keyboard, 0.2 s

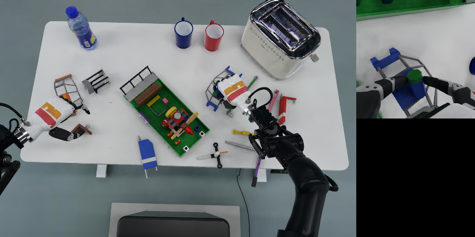R 136 926 378, -42 85 31, -42 -48 77, 18, tips -8 111 203, -9 154 206, -16 119 145, -37 123 145, -55 128 144. L -289 799 232, 55 84 -2, 39 -23 89, 54, tips -16 108 186, -13 188 188, 1 134 131, 21 141 129, 39 150 128. Camera 1023, 0 96 29, 100 0 0

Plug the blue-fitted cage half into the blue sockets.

R> r2 x18 L> z6
